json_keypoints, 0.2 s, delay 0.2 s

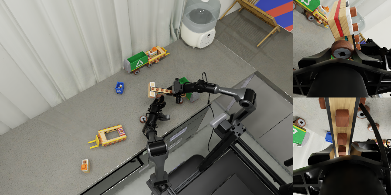R 376 -55 186, 57 53 -63, -78 58 -21, 31. L 377 18 168, 59 -81 -4, -46 -37 81, 51. Camera -135 486 1302, 43 -30 -85, -58 -81 0
{"right": {"points": [308.5, -119.0, 261.2, 396.5, -70.1, 191.0, 356.2, -40.1, 180.1]}, "left": {"points": [306.1, 115.3, 172.5, 360.5, 5.2, 196.5, 393.0, 31.6, 139.2]}}

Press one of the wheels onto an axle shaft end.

{"right": {"points": [306.7, -116.3, 261.4, 382.1, -57.5, 188.1, 366.3, -46.0, 183.9]}, "left": {"points": [305.0, 117.0, 173.3, 366.6, 13.3, 182.7, 381.1, 24.2, 158.4]}}
